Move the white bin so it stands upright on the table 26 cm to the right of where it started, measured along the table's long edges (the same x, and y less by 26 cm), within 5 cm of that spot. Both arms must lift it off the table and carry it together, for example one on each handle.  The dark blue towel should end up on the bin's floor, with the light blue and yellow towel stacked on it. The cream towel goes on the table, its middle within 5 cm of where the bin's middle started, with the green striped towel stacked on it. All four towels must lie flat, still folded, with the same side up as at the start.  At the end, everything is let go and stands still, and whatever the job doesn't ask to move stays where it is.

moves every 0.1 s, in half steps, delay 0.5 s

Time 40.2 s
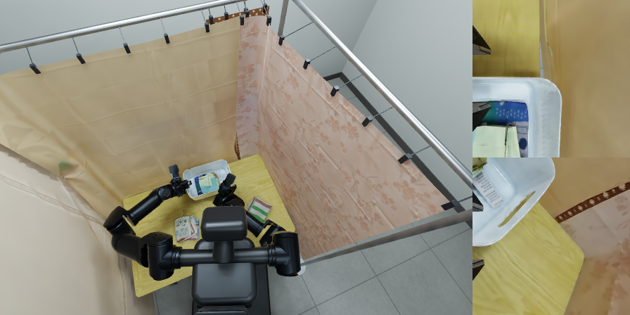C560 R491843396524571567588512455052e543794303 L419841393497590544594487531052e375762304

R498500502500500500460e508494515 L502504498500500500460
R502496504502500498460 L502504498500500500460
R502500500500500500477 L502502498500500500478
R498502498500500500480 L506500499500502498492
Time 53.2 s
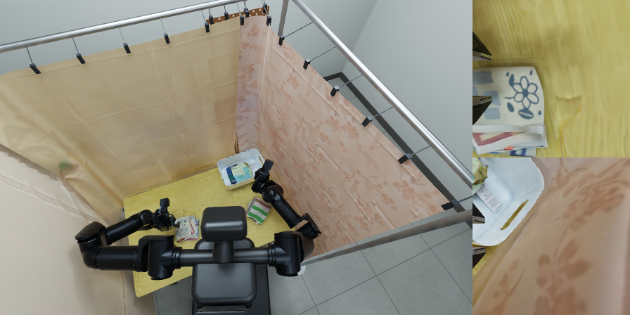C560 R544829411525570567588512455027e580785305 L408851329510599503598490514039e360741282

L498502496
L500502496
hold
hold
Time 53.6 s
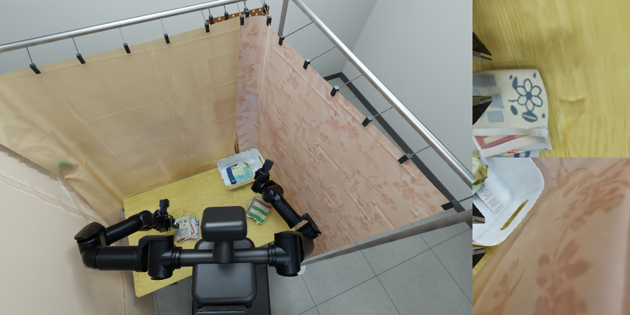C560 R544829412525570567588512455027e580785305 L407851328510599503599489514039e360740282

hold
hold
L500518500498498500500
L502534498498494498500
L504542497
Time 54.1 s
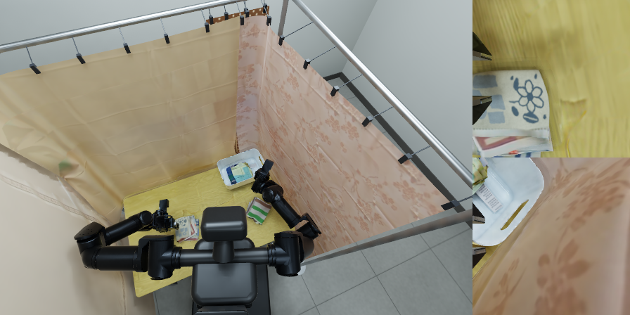C560 R544829412525570567588512455027e580785305 L407851327510599502599490514039e360741282

L502538496
L502530498498498500500
L502520498
L500518500
L502516500
L502514500
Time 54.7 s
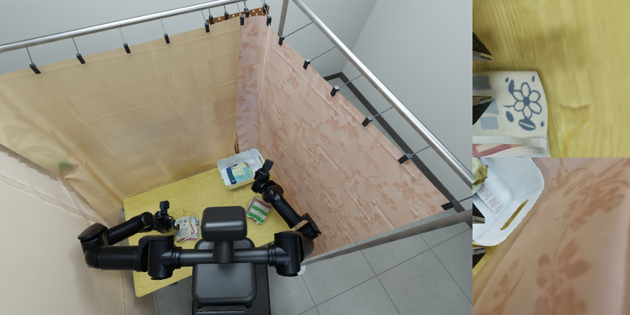C560 R544829412525570567588512455027e580785305 L407857327511599502598489516039e361744282

L502512500
L502512498
L502514498
L502514498
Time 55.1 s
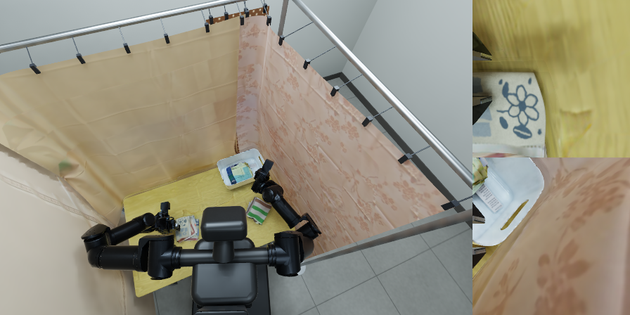C560 R544829412525570567588512455027e580785305 L407862327511599501598489517039e362748283

L502508498500500500461
L500504496500500500460
L497504496498500502472
L502504496498500500488
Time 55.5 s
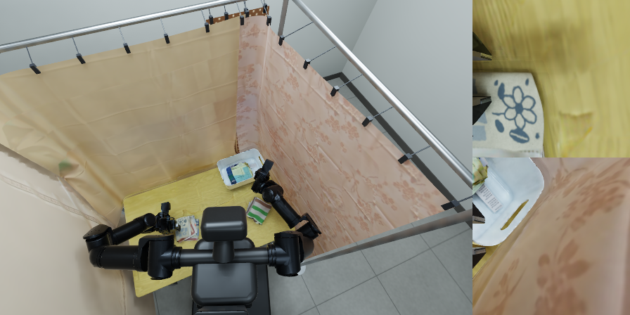C560 R544829412525570567588512455027e580785305 L407864327511599501598489517039e363749283

L504504497498500500492
L504504497500500500492
L504504497500500500492
L504504497
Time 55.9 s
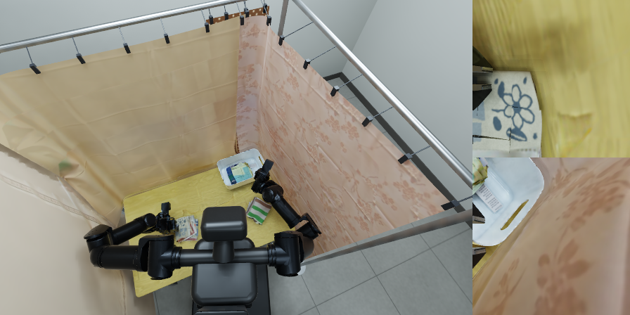C560 R544829412525570567588512455027e580785305 L407865327511599502598489517011e363750284

L504504497
L504504497
L504504497
L504504497
L505504495
L505504495
L502504496
L502504496
L503504494
L503504494
L502504496
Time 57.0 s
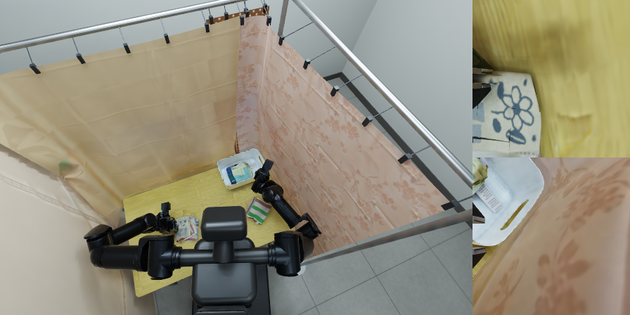C560 R544829412525570567588512455027e580785305 L407865327511599502598489517009e363750284

L502504496
L503490494498498504492
L503476494495496507492
L502450498494492513492
L501430506496490520492
L501406510495488526492
L503390508492486529492
L506386519495482528492
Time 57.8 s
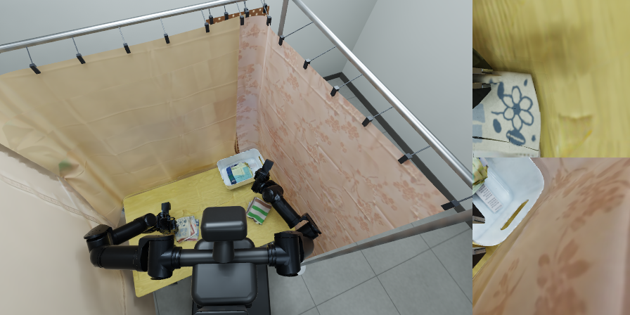C560 R544829412525570567588512455027e580785305 L407864326509600500598491518009e363749283

L509388523497480526492
L512400536497476522492
L515412544500472516492
L521432559503468506492
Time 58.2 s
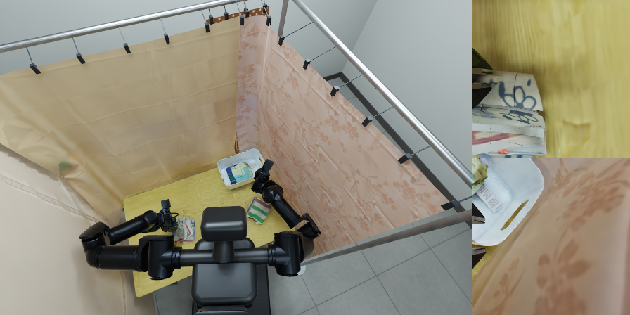C560 R544829412525570567588512455027e580785305 L406849325492599493596510527009e361745283

L522444569506468503492
L520460581510466501492
L519468591512464497492e513490556
L514480564508478497492
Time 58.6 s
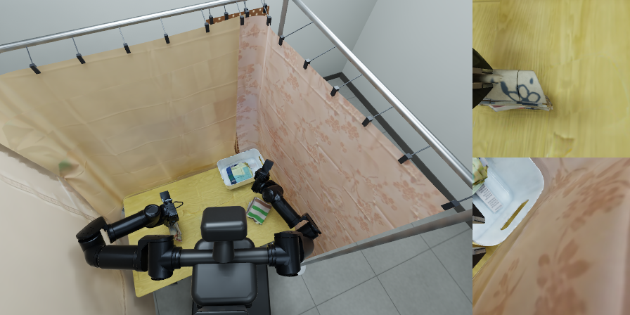C560 R544829412525570567588512455027e580785305 L407828329475596485586529542009e361742286

L513492556509480495492
L521498563509474493492
L517496557509478495492
L519498557509480493492
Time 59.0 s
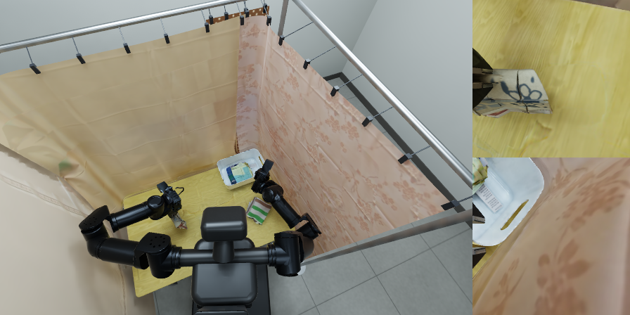C560 R544829412525570567588512455027e580785305 L411820340479596482574528562009e362739295

L522500567511474491492
L521498561511478495492
L523498559511480495492e520502537
L526500568511476493492e523504541
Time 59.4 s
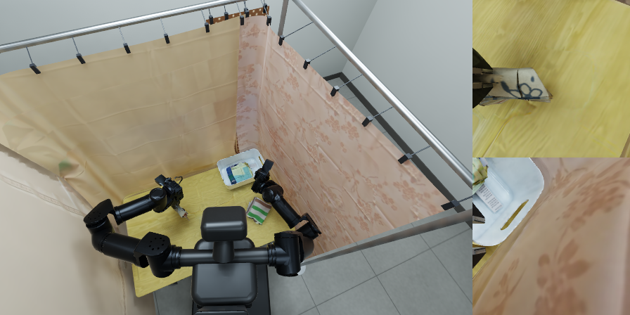C560 R544829412525570567588512455027e580785305 L414819352485598485563522575009e365740302

L520498565511478495492
L524498565510478497492
L528498570511476495492
L530498568511478495492
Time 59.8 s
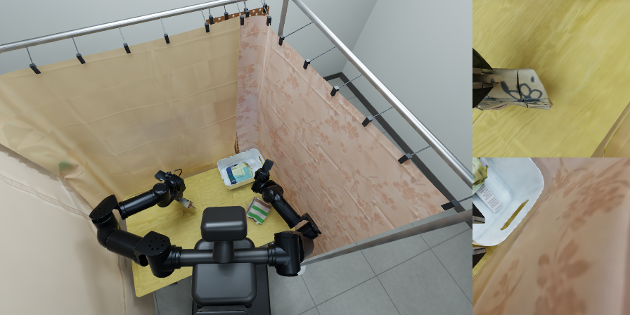C560 R544829412525570567588512455027e580785305 L418819363491599489551514585009e368743308

L526498568510478497492
L530500570510476497492
L530498572511476495492
L530498572511478495492
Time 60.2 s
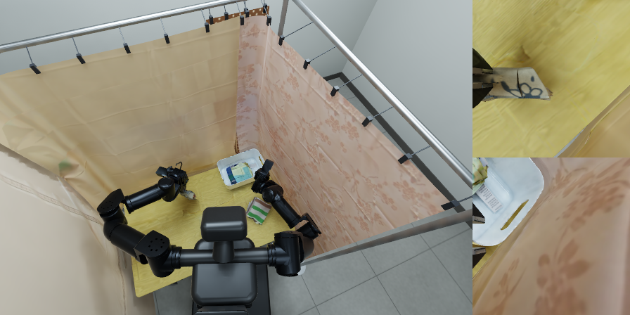C560 R544829412525570567588512455027e580785305 L422820376496600495536506593009e373745315

L530498572512476497492
L532498570512476497492e556528535
L532500570510476497492e562530534
L532508566508474497492
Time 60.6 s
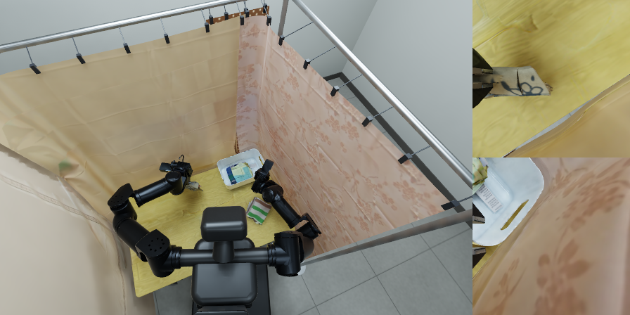C560 R544829412525570567588512455027e580785305 L427820390498600502520499598009e380748323

L529508558508476497492
L527510558508472497492
L525516563506464499492
L526522550504468498492
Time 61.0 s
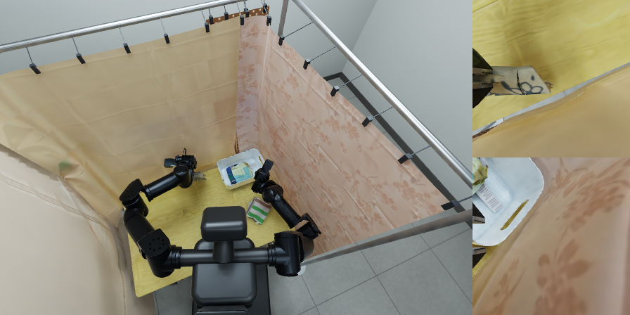C560 R544829412525570567588512455027e580785305 L433820404498599510503490599009e390752330

L521518539504472498492
L515538510502480498492
L520558484500486498492e538544486
L515552476498492498492e524540483
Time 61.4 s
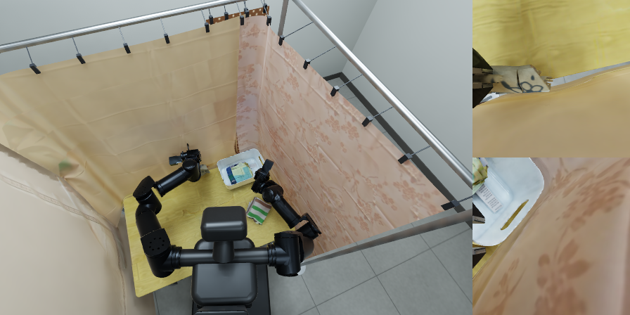C560 R544829412525570567588512455027e580785305 L437823417497599516483484597009e403756336

L521550460496496498492
L519546456
L521540460
L519538456
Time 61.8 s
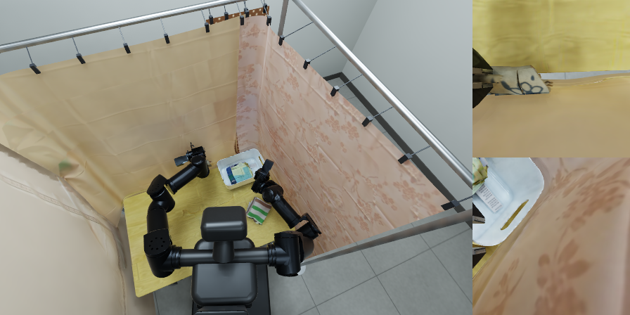C560 R544829412525570567588512455027e580785305 L441829423494598519466480592009e416759339

L520538450
L522540450
L520540450
L522540448
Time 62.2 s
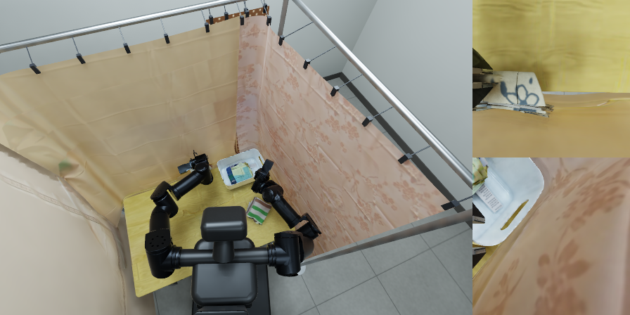C560 R544829412525570567588512455027e580785305 L444839415493598517464481591009e418766335

L523542446
L523542446
L522540450
L520536454e510534465
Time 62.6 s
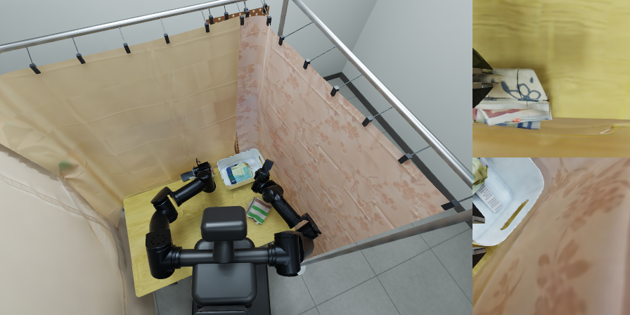C560 R544829412525570567588512455027e580785305 L448846406493598517464481591009e417772330

L518526466e510528469
L518524468
L515518478
L512516481
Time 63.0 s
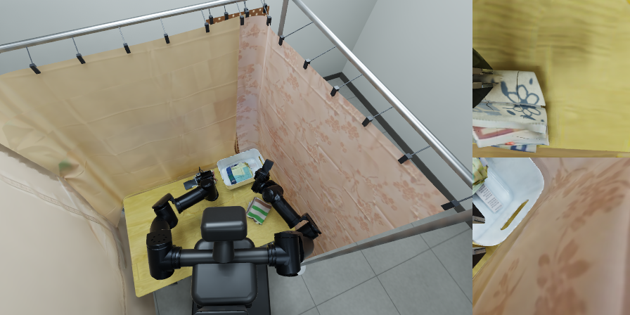C560 R544829412525570567588512455027e580785305 L451854397493598518464481591009e417778325

L512512485
L509510489
L507506491
L507506491
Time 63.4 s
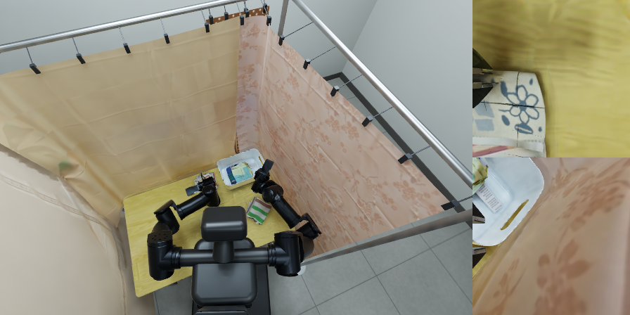C560 R544829412525570567588512455027e580785305 L454859390493598517464481591009e418783320

L507506493
L507506493
L507506493
L507502495
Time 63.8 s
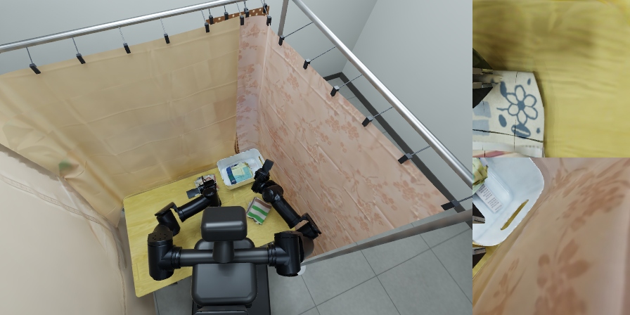C560 R544829412525570567588512455027e580785305 L455862387493598517464482591009e419784318

L506500499
L504500500
hold
hold
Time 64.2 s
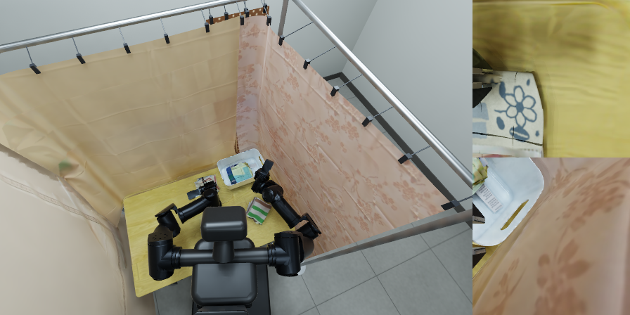C560 R544829412525570567588512455027e580785305 L455863386493598517464481591009e419785317

hold
hold
L502500500500500498520
L502500500500500498520
L500500500500500500516
L500498500500500500505
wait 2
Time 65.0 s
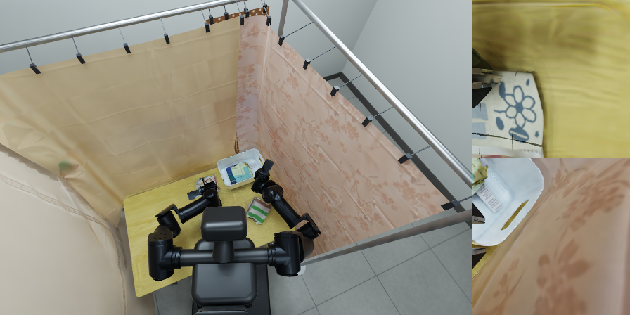C560 R544829412525570567588512455027e580785305 L456864386494598517464482591010e420785316

hold
L498480502
L498462500
L500438504502506502500
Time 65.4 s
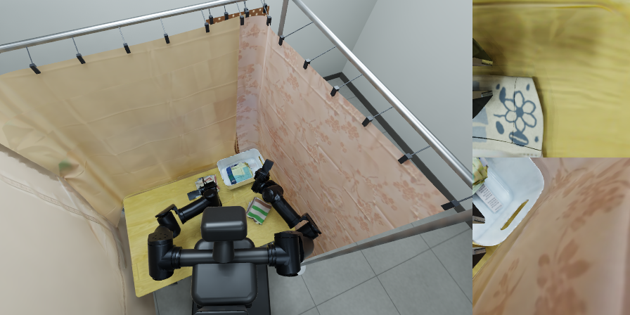C560 R544829412525570567588512455027e580785305 L456864385494598517464482591027e419785316

L502426504502514504500
L501426508503520506500
L499432506503524508500e468472518
L500462504503516504500e483488506
L500492500
hold
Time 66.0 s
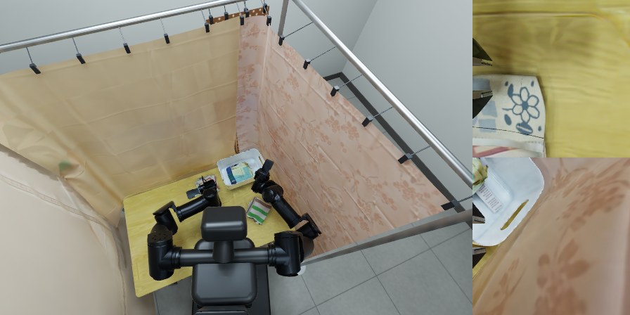C560 R544829412525570567588512455027e580785305 L456855385494599516466483592028e416783319

hold
hold
hold
R496506485497492496513
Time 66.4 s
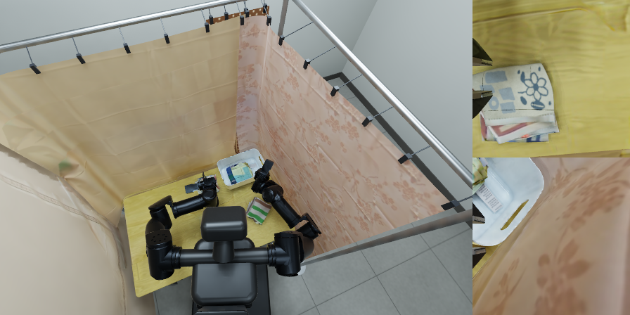C560 R544829412525570567588512455027e580785305 L456845386493598519477480595028e411778322

R491510471493484489513
R487516454492478485509
R486518446490474481500
R485522440489470478500
R485520440489468478500
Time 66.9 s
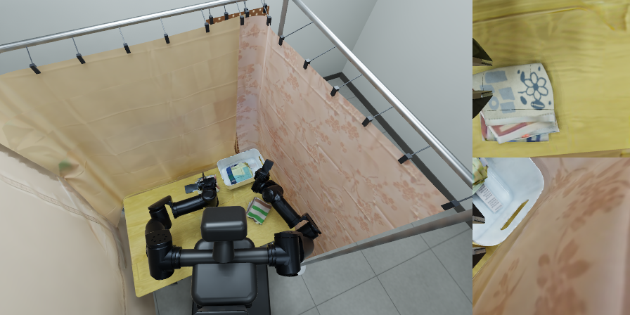C560 R544829411525570567589511456028e581785305 L456845386493598519478480595028e410778322

R485520440489468478500
R485520440489470478500e518492486
R485520440489470478500e514496488
R485522438489470478500
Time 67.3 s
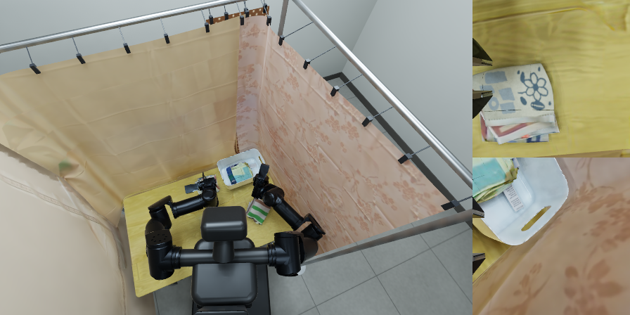C560 R541832402522572566595499470039e585784303 L456845386493598519478480595028e410778322

R485520438489468478500
R485520438489468478500
R485518442491468479500
R485518444491468479500
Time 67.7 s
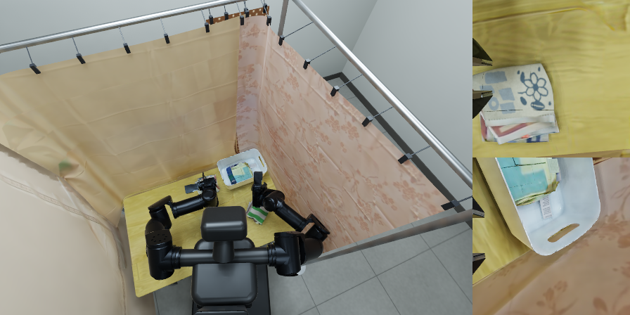C560 R538836390518574565598482493039e590781301 L456845386493598519478480595028e410778322

R483516442489468478500
R485516444491470477500e490508497
R483516443491470479500e486512496
R479520437488470480500
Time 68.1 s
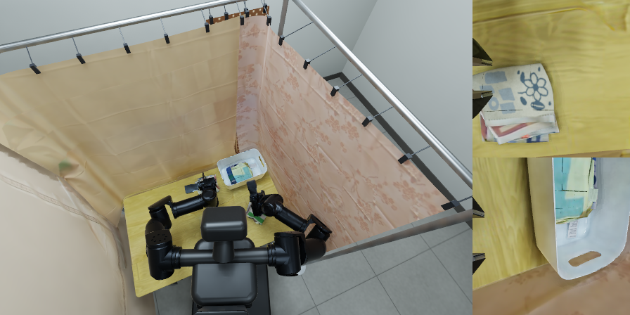C560 R535840378515577562593468516039e592780300 L456845386493598519478480595028e410778322

R479520437488468480500
R481518443488470480500
R486510468494482487500
R487508474495484491500
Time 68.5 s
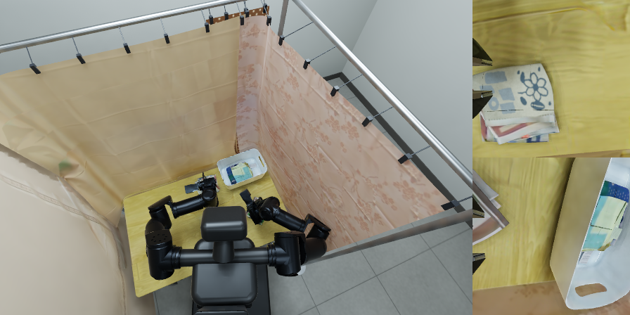C560 R532844366514579560581456539039e592780300 L456845386493598519478480595028e410778322

R491508471495482489500
R492508469495484489500
R491506477495488491500
R492506481497490494500
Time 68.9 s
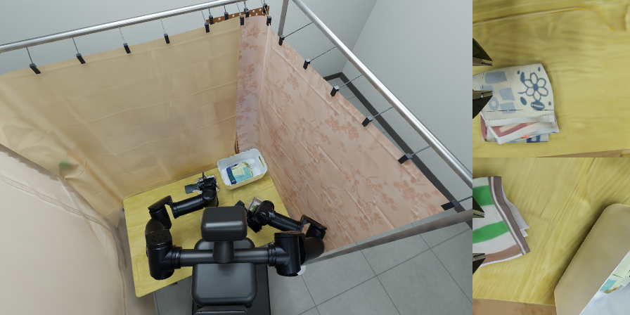C560 R529847354514582556565450557039e589782300 L456845386493598519478480595028e410778322

R494506485497492494500e498494518
R497506488497492494500e499492522
R498504496499492494500
R499502494498494496500
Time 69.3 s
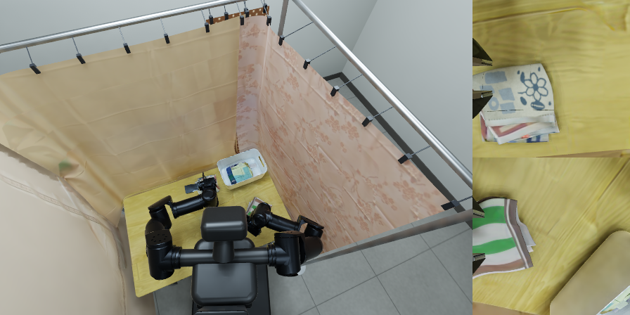C560 R527849348513583555554448566039e587783301 L456845386493598519478480595028e410778322

R497504490498494496500
R499502490498494496500e502492518
R499502494e504490519
R503500506
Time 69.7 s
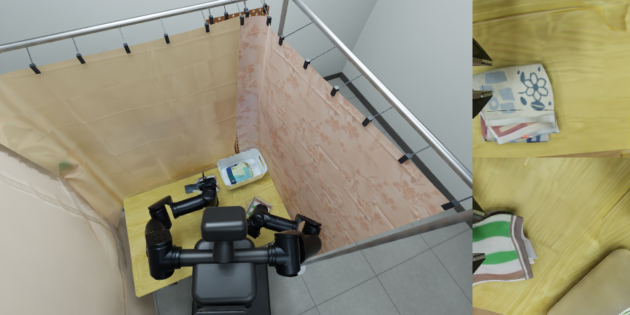C560 R526850345514584553548448570039e586783303 L456845386493598519478480595028e410778322

R503500504
hold
hold
hold
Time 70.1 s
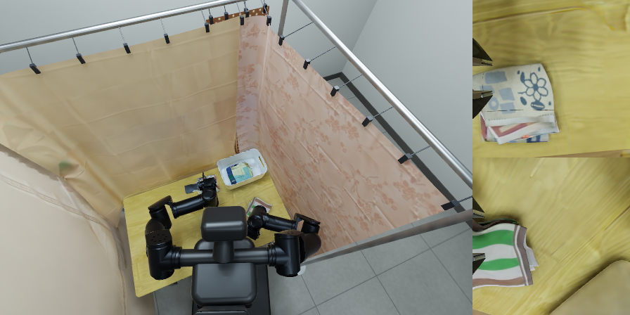C560 R525851343513584552544448573039e586782305 L456845386493598519478480595028e410778322

hold
R505516505
R509532507502498500500
R510538503
R506536499
R504530498
R502520498
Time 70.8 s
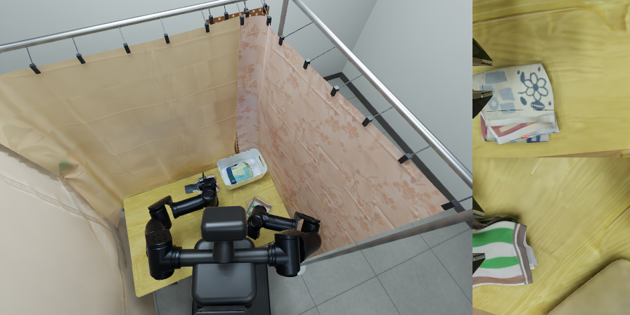C560 R525852343513584553544447573039e586782306 L456845386493598519478480595028e410778322

R500516500
R498516500
R498514500
R498514498e497498510
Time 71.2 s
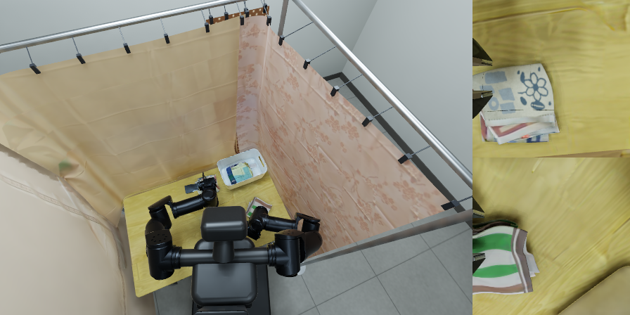C560 R527858344513583554543446572039e587781306 L456845386493598519478480595028e410778322

R498514500e497496510
R500512502
R498508502
R498504500500498500461
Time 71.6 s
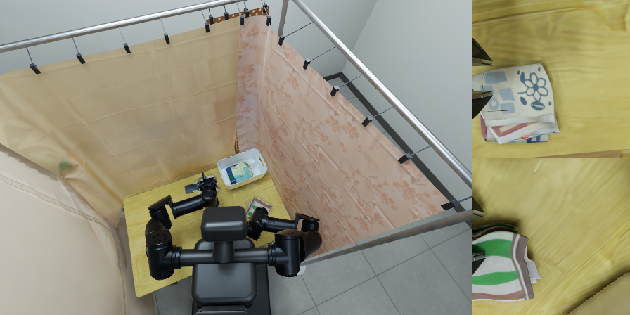C560 R527862344513583554543446572039e586781306 L456845386493598519478480595028e410778322

R496502498500498500461
R497502496498500500473
R500504496498500500491
R500504496498500500491
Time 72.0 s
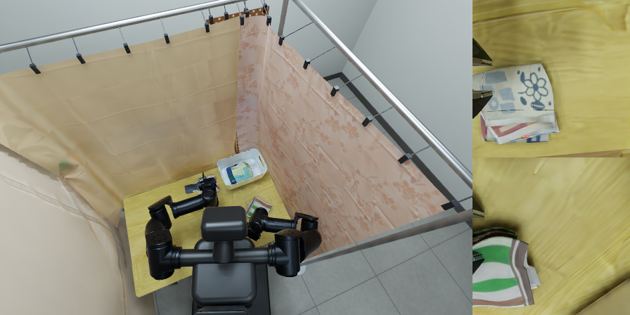C560 R527864344513583554543446573039e586781307 L456845386493598519478480595028e410778322

R500502496498500500491
R500502496
R500502496
hold
